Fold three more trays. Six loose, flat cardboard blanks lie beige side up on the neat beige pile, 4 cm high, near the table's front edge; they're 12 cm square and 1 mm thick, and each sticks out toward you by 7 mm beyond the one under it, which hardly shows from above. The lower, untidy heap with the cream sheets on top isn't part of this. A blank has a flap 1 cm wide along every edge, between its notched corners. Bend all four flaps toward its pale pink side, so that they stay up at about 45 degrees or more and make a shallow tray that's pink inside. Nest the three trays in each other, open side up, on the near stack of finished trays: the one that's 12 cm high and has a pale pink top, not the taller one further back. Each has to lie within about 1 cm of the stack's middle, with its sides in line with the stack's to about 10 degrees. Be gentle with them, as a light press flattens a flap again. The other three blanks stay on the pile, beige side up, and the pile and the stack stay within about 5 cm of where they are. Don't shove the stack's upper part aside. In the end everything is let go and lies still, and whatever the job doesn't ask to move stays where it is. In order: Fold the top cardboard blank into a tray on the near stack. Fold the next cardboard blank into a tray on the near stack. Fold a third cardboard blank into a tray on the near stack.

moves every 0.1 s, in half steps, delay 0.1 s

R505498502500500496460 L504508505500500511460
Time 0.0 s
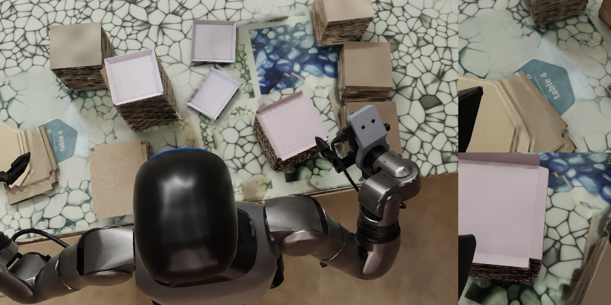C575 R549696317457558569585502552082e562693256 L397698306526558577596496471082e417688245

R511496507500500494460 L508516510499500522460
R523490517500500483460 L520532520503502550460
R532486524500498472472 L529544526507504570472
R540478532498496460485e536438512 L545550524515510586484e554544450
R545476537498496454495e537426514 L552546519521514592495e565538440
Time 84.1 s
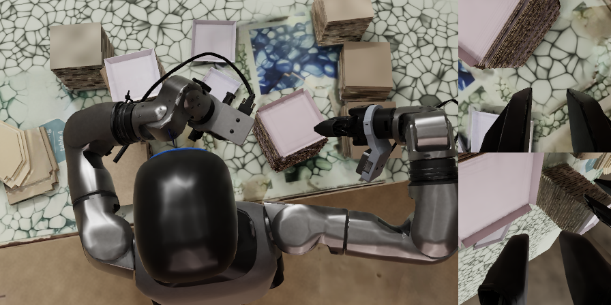C575 R539684311428567516433438459019e570651263 L502694312548588494452520414021e443668304

hold
hold
hold
hold
hold
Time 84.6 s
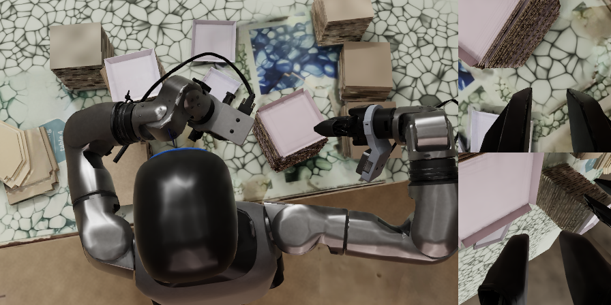C575 R539684311428567516433438459019e570651263 L502694312548588494453520414021e443668304

hold
hold
hold
hold
hold
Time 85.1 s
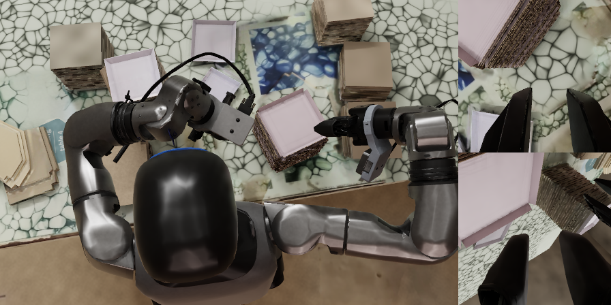C575 R539684311428567516433438459019e570651263 L502694312548588494453520414021e443668304

hold
hold
hold
hold
hold
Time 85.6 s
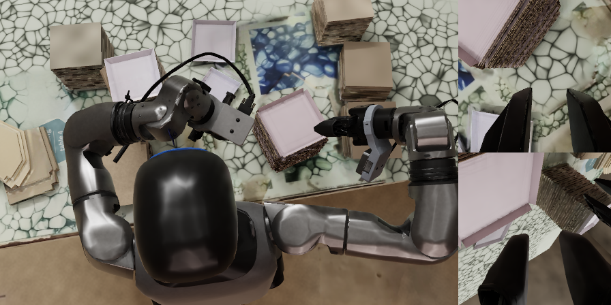C575 R539684311428567516433438459019e570651263 L502694312548588494453520414021e443668304

done
